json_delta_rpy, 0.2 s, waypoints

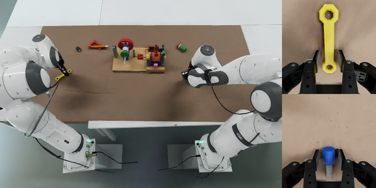R 422 -299 19, 14 4 -99, 24 -97 -1, 42. L 465 550 16, 0 0 -100, 79 62 0, 38. Camera -179 1 1049, 42 2 -91, 0 -100 -2

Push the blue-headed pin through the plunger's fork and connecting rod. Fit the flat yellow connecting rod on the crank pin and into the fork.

{"right": {"position": {"x": 0.3, "y": -1.3, "z": -1.0}, "rotation": {"roll": -0.2, "pitch": -0.4, "yaw": 0.0}, "grip": 0.02}, "left": {"position": {"x": 0.3, "y": 0.0, "z": 1.0}, "rotation": {"roll": -0.1, "pitch": 0.0, "yaw": 0.0}, "grip": 0.01}}
